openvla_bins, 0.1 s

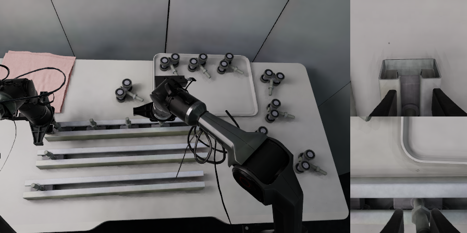R -45 -2 817, -12 22 97, 99 -3 13, 22. L -391 32 821, -9 41 91, -9 -91 41, 30. Camera 843, 9 -42 -90

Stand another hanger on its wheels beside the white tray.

130 120 126 135 125 126 77 128 128 128 128 128 128 77
